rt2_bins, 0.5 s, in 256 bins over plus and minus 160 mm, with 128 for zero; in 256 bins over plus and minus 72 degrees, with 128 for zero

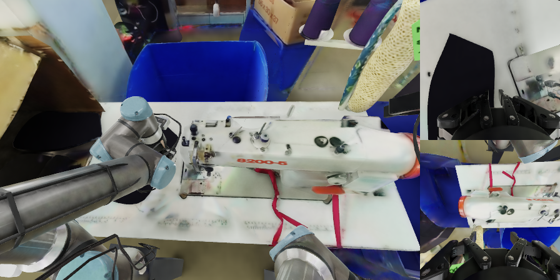R 365 -349 414, 46 1 -89, -3 100 0, 87. L 397 258 35, -1 0 -100, -29 -96 0, 30. Camera 80 -5 749, 50 11 -86, 11 -99 -6

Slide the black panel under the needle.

0 128 128 128 128 128 128 1 128 128 118 128 128 128 255
